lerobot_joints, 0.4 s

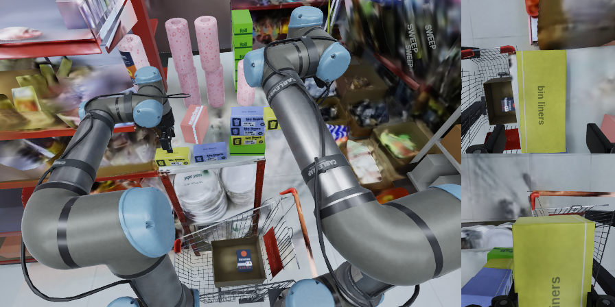R joints -77 -91 -75 -103 91 103, 510 -268 272, -1 0 -100, -100 1 1, 57. L joints -86 -102 -87 -82 89 -84, 578 149 105, 0 0 -100, 100 -5 0, 78. Camera -93 -55 830, 64 -3 -77, -8 -100 -3
{"right_j1.pos": -77.2, "right_j2.pos": -91.2, "right_j3.pos": -75.1, "right_j4.pos": -102.6, "right_j5.pos": 91.3, "right_j6.pos": 103.4, "right_grip.pos": 65, "left_j1.pos": -86.3, "left_j2.pos": -101.8, "left_j3.pos": -87.4, "left_j4.pos": -82.0, "left_j5.pos": 88.6, "left_j6.pos": -83.8, "left_grip.pos": 90}

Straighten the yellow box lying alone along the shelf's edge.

{"right_j1.pos": -77.2, "right_j2.pos": -91.2, "right_j3.pos": -75.1, "right_j4.pos": -102.6, "right_j5.pos": 91.3, "right_j6.pos": 103.4, "right_grip.pos": 19, "left_j1.pos": -86.2, "left_j2.pos": -103.7, "left_j3.pos": -94.9, "left_j4.pos": -72.5, "left_j5.pos": 88.6, "left_j6.pos": -84.3, "left_grip.pos": 89}
